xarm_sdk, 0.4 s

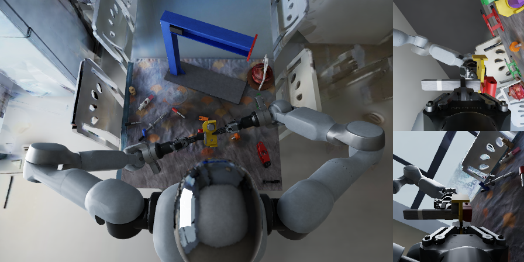R 331 -32 157, -29 94 -17, 50 0 -87, 6. L 304 26 189, 29 -94 17, 50 0 -87, 10. Camera -8 28 1217, 31 1 -95, 2 -100 -1
right.set_servo_cartesian([331.2, -31.8, 157.4, -100.9, -28.1, 22.3])
right.set_gripper_position(50)
left.set_servo_cartesian([303.8, 26.2, 189.1, -79.1, 28.1, -157.4])
left.set_gripper_position(83)

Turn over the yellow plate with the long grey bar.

right.set_servo_cartesian([331.2, -31.5, 157.6, -100.8, -28.1, 22.3])
right.set_gripper_position(175)
left.set_servo_cartesian([304.9, 26.2, 190.1, -79.1, 28.0, -157.5])
left.set_gripper_position(0)
